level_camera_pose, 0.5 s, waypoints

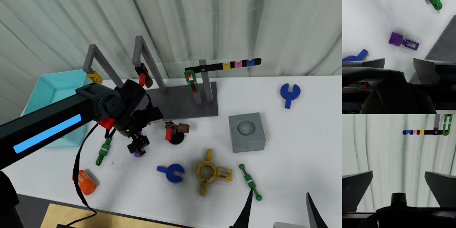R 75 441 69, 17 6 98, -98 0 17, 85. L -271 605 295, -9 99 10, -43 -13 89, 56. Camera 705, -22 84 50, 97 26 0
R519610267517506598402500517085 L432651324491599510457487589056

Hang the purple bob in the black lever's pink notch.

L423657320494599485413503549057
